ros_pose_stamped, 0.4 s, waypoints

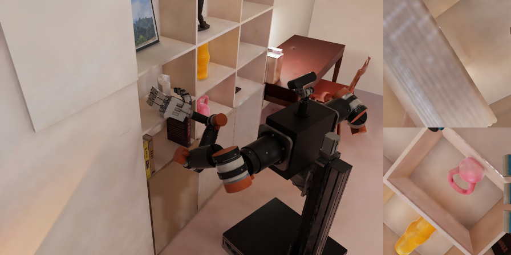R 483 -345 79, 94 -4 34, -5 -100 4, 70, tips -100 -54 143, -117 -137 144, -92 -157 141, -65 -173 139. L 667 366 518, 93 -33 -14, 34 94 0, 88, tips -103 50 143, -126 157 144, -96 170 143, -66 183 140. Base. Head 0 35. Camera -687 1270 1396, 65 -51 -56, -62 -78 0
right_pose: {position: {x: 0.4828, y: -0.3447, z: 0.0790}, orientation: {x: 0.572, y: 0.002, z: 0.819, w: 0.034}}
right_gripper: {position: 0.0696}
right_thumb: {thumb_x: -0.0996, thumb_y: -0.0535, thumb_z: 0.1428}
right_index: {index_x: -0.1172, index_y: -0.1374, index_z: 0.1441}
right_middle: {middle_x: -0.0919, middle_y: -0.1568, middle_z: 0.1414}
right_ring: {ring_x: -0.0646, ring_y: -0.1731, ring_z: 0.1386}
left_pose: {position: {x: 0.6667, y: 0.3661, z: 0.5181}, orientation: {x: 0.128, y: 0.744, z: -0.114, w: 0.646}}
left_gripper: {position: 0.0879}
left_thumb: {thumb_x: -0.1025, thumb_y: 0.0502, thumb_z: 0.1431}
left_index: {index_x: -0.1255, index_y: 0.1569, index_z: 0.1438}
left_middle: {middle_x: -0.0955, middle_y: 0.1700, middle_z: 0.1426}
left_ring: {ring_x: -0.0655, ring_y: 0.1826, ring_z: 0.1395}
base: {forward: 0.0000, left: 0.0000, turn_left: 0.000}
head: {pan: 0.001, tilt: 0.610}

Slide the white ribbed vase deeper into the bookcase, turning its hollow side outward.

right_gripper: {position: 0.0721}
right_thumb: {thumb_x: -0.1001, thumb_y: -0.0539, thumb_z: 0.1426}
right_index: {index_x: -0.1169, index_y: -0.1369, index_z: 0.1440}
right_middle: {middle_x: -0.0915, middle_y: -0.1562, middle_z: 0.1413}
right_ring: {ring_x: -0.0643, ring_y: -0.1726, ring_z: 0.1385}
left_pose: {position: {x: 0.6929, y: 0.3522, z: 0.5136}, orientation: {x: 0.115, y: 0.745, z: -0.103, w: 0.649}}
left_gripper: {position: 0.0899}
left_thumb: {thumb_x: -0.1023, thumb_y: 0.0507, thumb_z: 0.1429}
left_index: {index_x: -0.1253, index_y: 0.1566, index_z: 0.1438}
left_ring: {ring_x: -0.0653, ring_y: 0.1822, ring_z: 0.1395}
base: {forward: 0.0001, left: 0.0003, turn_left: 0.000}
